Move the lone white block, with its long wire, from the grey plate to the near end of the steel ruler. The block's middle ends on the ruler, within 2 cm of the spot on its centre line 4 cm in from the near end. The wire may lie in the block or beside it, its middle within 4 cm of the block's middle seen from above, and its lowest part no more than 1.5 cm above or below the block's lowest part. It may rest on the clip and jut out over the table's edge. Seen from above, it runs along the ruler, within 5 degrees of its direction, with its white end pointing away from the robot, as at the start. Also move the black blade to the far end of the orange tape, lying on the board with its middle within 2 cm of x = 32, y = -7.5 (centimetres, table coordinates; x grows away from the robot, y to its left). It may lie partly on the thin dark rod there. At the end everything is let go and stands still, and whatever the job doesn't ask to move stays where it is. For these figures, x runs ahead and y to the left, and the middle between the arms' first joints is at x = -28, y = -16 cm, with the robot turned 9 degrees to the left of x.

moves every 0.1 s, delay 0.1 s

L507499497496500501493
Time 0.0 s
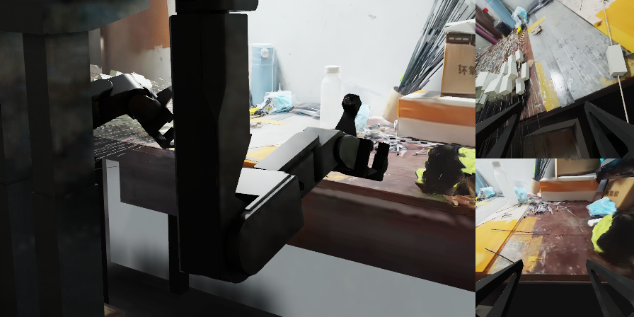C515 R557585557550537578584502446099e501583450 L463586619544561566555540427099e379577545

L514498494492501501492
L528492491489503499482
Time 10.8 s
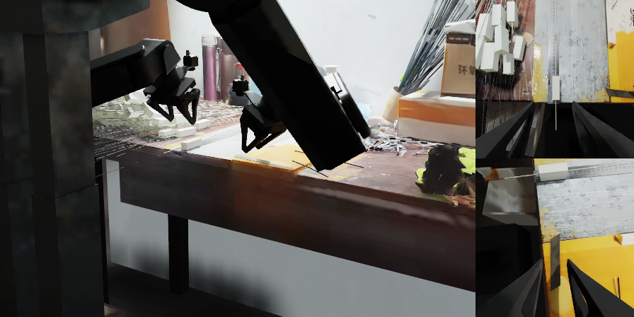C515 R506590597462587532564500576039e542554508 L468580620526588540583500445059e386560579

hold
hold
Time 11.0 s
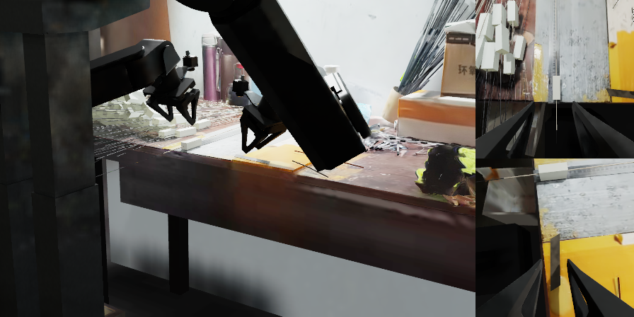C515 R506590597462587532564500576039e542554508 L468580619526588540583500445059e386560579

hold
hold
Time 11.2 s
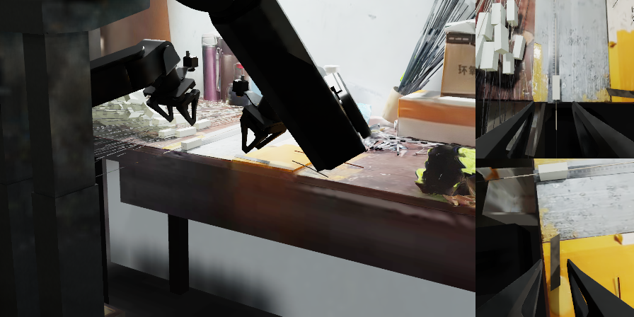C515 R506590597462587532564500576039e542554508 L468580619526588540583500445059e386560579

R500502501
R500505501
R501506501
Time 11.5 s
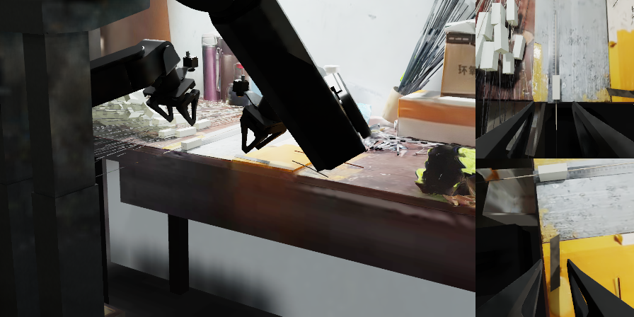C515 R506590597462586533565500576039e542554508 L468580619526588540583500445059e386560579

R500507500
R499508500
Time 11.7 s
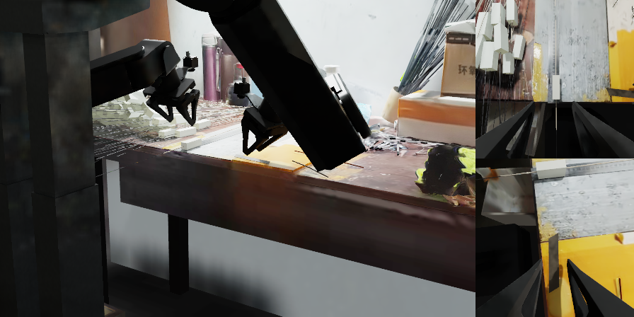C515 R506591597462586533565500576039e542554508 L468580619526588540583500445059e386560579

R498507500
R497508499
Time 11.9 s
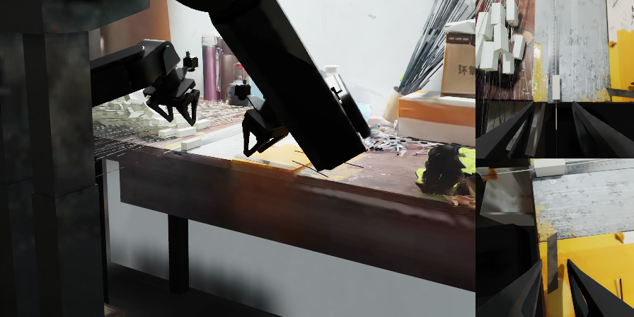C515 R507592597462586533565500576039e542554508 L468580619526588540583500445059e386560579

R496509499
R496508499
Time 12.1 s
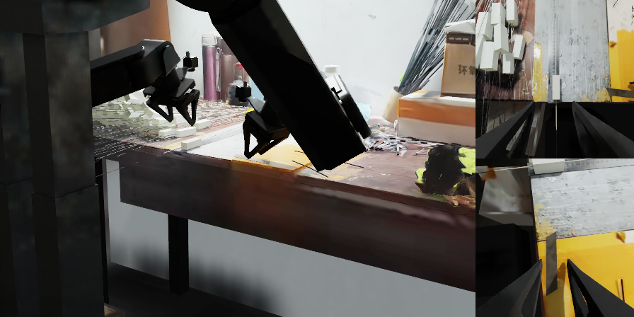C515 R507593598462586533565499576039e542554508 L468580619526588540583500445059e386560579

R495508499
R495509499
